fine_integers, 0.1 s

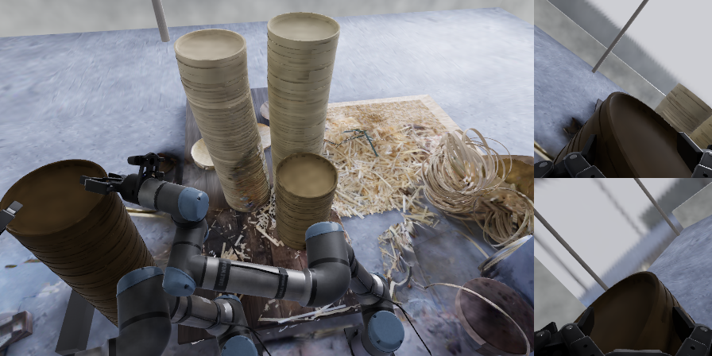R 370 566 721, 48 87 -5, 65 -40 -65, 88. L 284 740 724, 97 -21 -14, -7 -76 64, 88. Camera -244 202 1320, 67 -11 -74, -16 -99 0
36968,56604,72126,-16978,-3105,-10404,8760,28377,73987,72375,19527,4938,15638,8760

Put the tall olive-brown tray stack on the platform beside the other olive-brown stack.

35078,56626,72444,-16893,-3145,-10321,8746,27233,73257,72707,19592,4816,15579,8753
